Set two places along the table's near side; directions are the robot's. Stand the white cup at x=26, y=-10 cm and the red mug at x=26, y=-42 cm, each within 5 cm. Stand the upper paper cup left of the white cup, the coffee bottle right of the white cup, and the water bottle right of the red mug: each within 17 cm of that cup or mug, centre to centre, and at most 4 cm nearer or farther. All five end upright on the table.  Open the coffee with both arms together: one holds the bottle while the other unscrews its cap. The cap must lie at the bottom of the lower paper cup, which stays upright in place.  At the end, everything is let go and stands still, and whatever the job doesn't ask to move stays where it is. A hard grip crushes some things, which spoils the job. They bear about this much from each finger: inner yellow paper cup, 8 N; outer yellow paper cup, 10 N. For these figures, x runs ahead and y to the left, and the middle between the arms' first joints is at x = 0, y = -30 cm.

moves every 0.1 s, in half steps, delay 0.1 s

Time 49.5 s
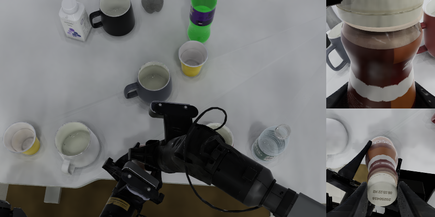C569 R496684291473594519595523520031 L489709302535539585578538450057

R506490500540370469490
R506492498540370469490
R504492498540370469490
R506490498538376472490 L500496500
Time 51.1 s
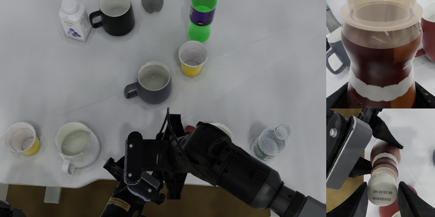C569 R498680290474595519501480598031 L490708301537538585577538450057

L496504500
L496504500
L498504500
L498504500
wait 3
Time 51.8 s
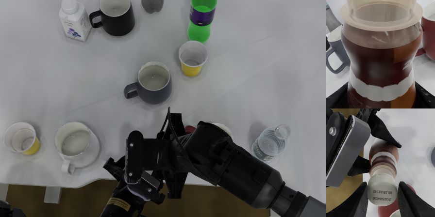C569 R498680290474594520501480598031 L490708301536538585577538450057

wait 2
R509488519500518506490
R518478539501536512490
R531482586499566516490
R540490624497590516490
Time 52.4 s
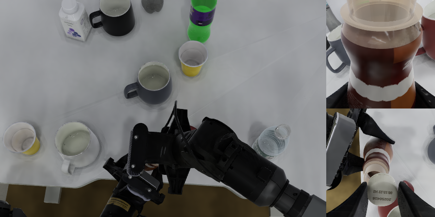C569 R501678295474594523517481597031 L490708301536538585577538450057

R544510654493602514490 L494502504491500487490
R542532668491604513490 L488504507482500475490
R541546670491600513490 L485508511474500464490
R541550670493596514490 L489510511471502460490
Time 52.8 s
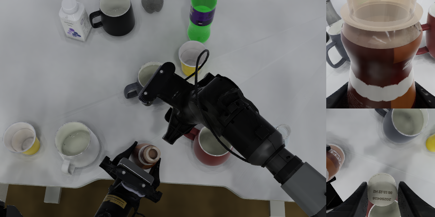C569 R508681321484594532568487572031 L487709303538542582582526449057

R540556666497594516490 L493512508476504463490
R540560664501592518490 L496514506480504469490
R532560636503578518490 L500512502489504481490
R525558611503564516490 L504512500493504488490
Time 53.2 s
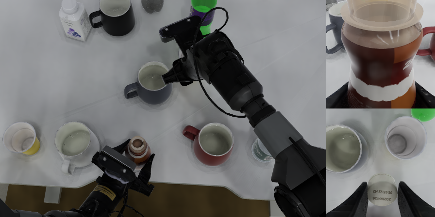C569 R514689344494593535593493535031 L485712304545544578585506448057

R515546573503544512490 L506506500500504494490
R507536550500532508490 L506504500
R502522530502518506490 L504502500
R499510516502508504490
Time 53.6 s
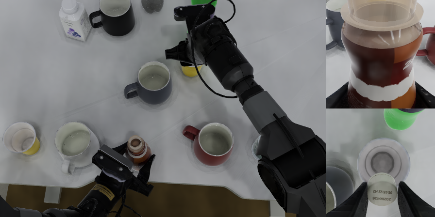C569 R516697356498593536600499509031 L485713304548544576584501446057

R501504510
R498502508
R498504506
R498504506
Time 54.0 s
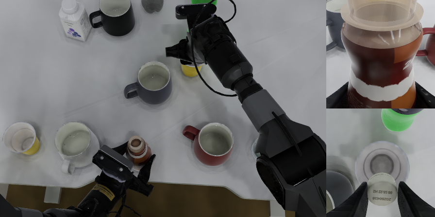C569 R517697356498593536600499508031 L485713304548543576584501446057

R498504506
R500504502
hold
hold
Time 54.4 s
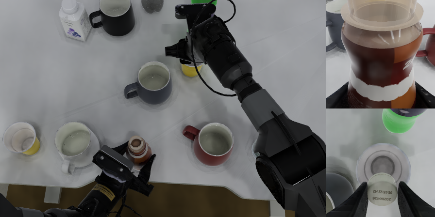C569 R516698357497593537600500508031 L486713304548543576584502446057

hold
hold
L500502500498500502532
L500502500498500502532
L500502500498500502527
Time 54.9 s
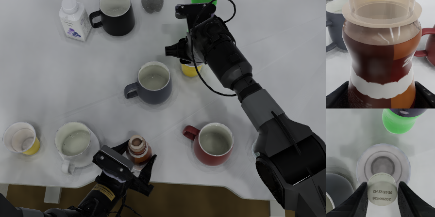C569 R516698357497593537600500508031 L486713304548543576584502446081

L502502498498500500507
hold
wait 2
R499516510 L484496475
R499532520498500498490 L471492450
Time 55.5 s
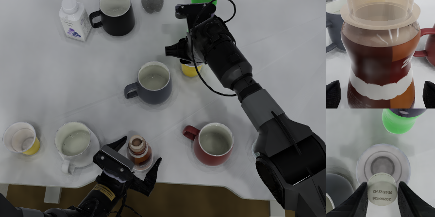C569 R516698357497593537600500508031 L486713304548543576584502446087

R498548528 L453488427
R498554530496500498490 L441484417
R496542526 L446484433
R495532520 L455486451
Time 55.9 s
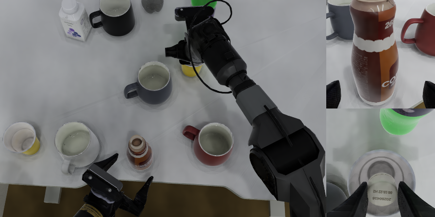C569 R517706360499594535600498507031 L480711292549544575583500445087

R495520514 L470490476
R495514512 L483492491
R495506508 L490496501
R496502506 L492496502
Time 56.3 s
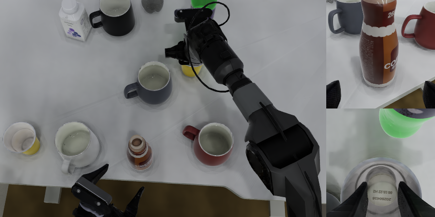C569 R516710362499594535600498507031 L476710287548544576584500446087

R496500504 L492496502
R496498504 L492496502
R496498504 L494498502
R496498504
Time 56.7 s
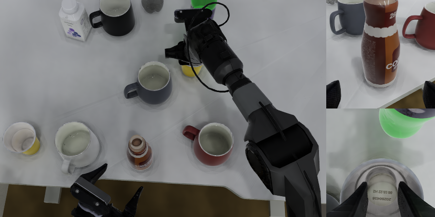C569 R516710362499594535600498507031 L476709288548544576584501446087

R496498502
hold
hold
hold
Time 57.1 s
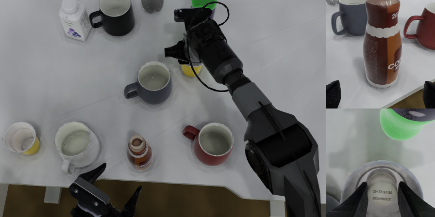C569 R516710363499594535600499507031 L475709288548543576584502446087

hold
hold
R500500500498500500514
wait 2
R502502496496500500492
R502504496496500500491
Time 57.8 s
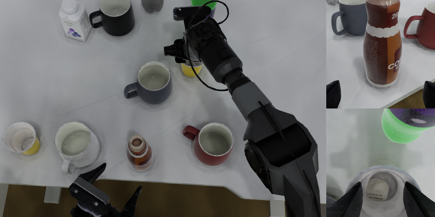C569 R516710363498593536600499508040 L475709288548543576584502446087

R502504496498500500494
hold
hold
hold
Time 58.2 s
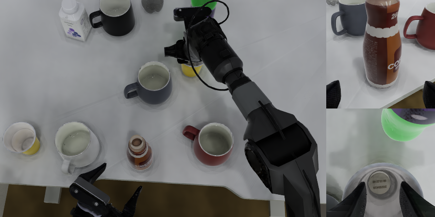C569 R516710363498594535600499508035 L475709288548543576584502446087

hold
hold
R502480492
R501458484506500502500
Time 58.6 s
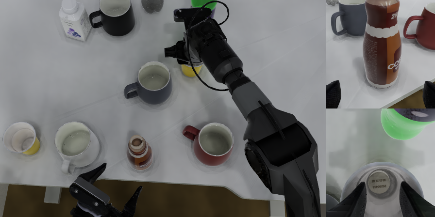C569 R516710363498594534600499508035 L475709288548543576584502446087

R502428470510500501500
R504408460512502501500
R501400454516500501500
R501400448516500499500
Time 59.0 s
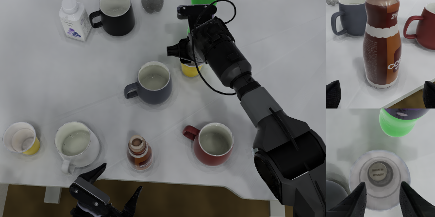C569 R517700358497592539600500508035 L475709288548543576584502446087

R503420452512500499540
R504438460510500499540
R502466474504502498532
R501484486502502498513
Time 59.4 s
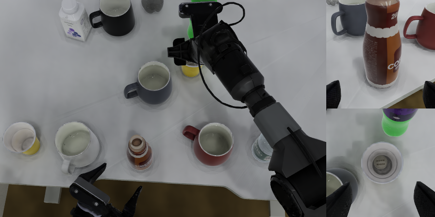C569 R517687352496589545600500508071 L475709288548543576584502446087

R502496494
R502498496
R502498498
R500496498
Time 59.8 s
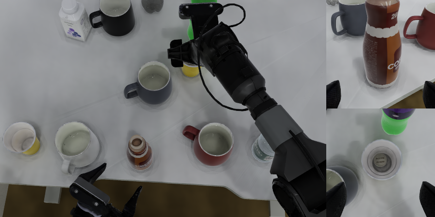C569 R517686351497589545600500507079 L475709288548543576584502446087

R500496498
hold
hold
hold
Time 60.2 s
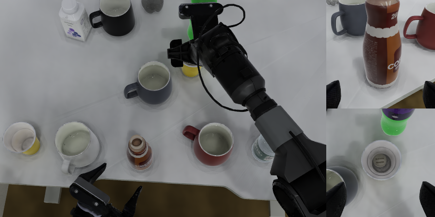C569 R517685351497589546600499507079 L475709288548543576584502446087

hold
hold
hold
hold
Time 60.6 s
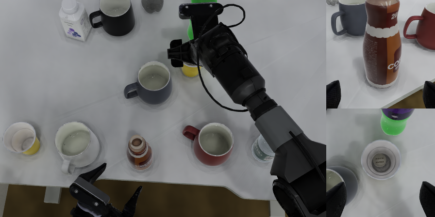C569 R517685350497589546600499507079 L475709288548543576584502446087

hold
hold
hold
hold
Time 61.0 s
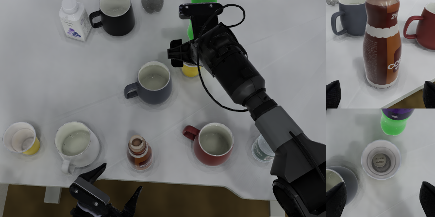C569 R517685350497589546600499507079 L475709288548543576584502446087

hold
hold
hold
hold
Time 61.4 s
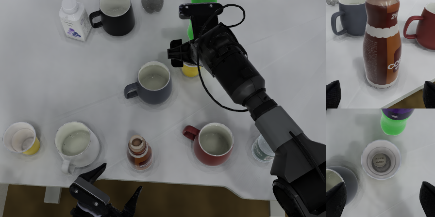C569 R517685350497589546600499507079 L475709288548543576584502446087

done
